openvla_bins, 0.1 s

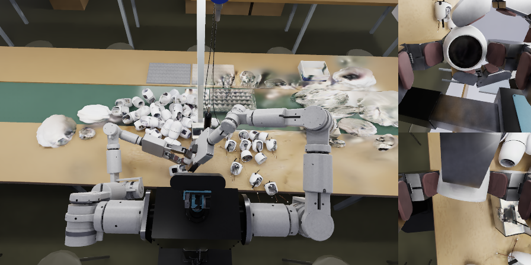R -57 157 1366, -40 41 82, 13 -86 49, 51. L -49 152 1348, 94 35 4, 21 -46 -86, 47. Camera 1415, 2 -52 -85

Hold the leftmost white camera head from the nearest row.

128 128 128 128 129 127 173 128 129 128 128 128 128 78
